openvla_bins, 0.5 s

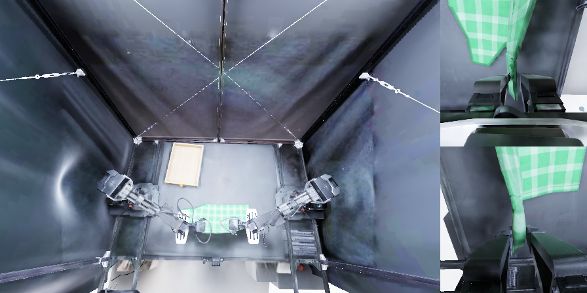R 155 413 970, -2 44 90, 2 -90 44, 11. L -193 427 1005, -3 44 90, 0 90 -45, 9. Camera 1245, 3 -44 -90

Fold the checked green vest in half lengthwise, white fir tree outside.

127 141 131 128 128 128 0 128 141 131 128 128 128 0
